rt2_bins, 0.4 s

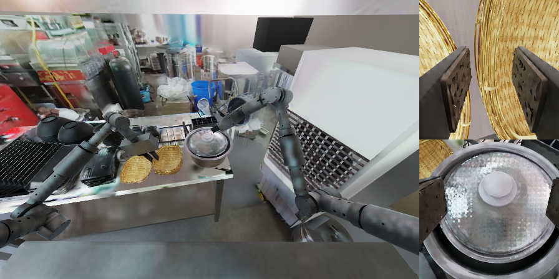R 646 -46 247, 43 53 -73, 78 -62 0, 66. L 592 299 69, 13 -27 -95, 7 -96 28, 28. Base. Camera 81 0 655, 75 0 -66, 0 -100 1

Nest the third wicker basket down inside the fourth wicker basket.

0 128 128 128 128 128 128 43 129 128 127 128 127 128 219 128 128 128
